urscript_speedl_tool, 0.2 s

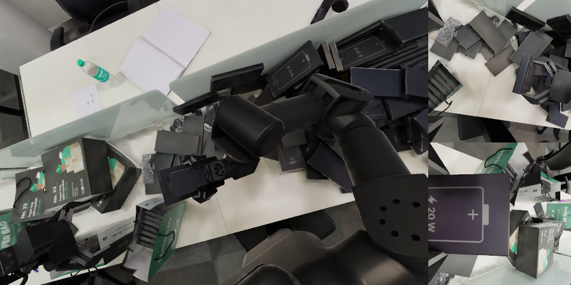R -175 561 -57, -69 69 -23, -31 0 95, 92. L -359 444 -155, 38 91 19, 57 -6 -82, 106. Camera 877, -18 98 9, 98 18 0

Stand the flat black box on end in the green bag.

speedl(in_tool([0.157, -0.048, 0.054, -0.02, 0.13, 0.02]), a=5) # right
rq_move(47) # right
speedl(in_tool([0.257, 0.003, 0.078, -0.19, 0.20, 0.74]), a=5) # left
rq_move(1) # left
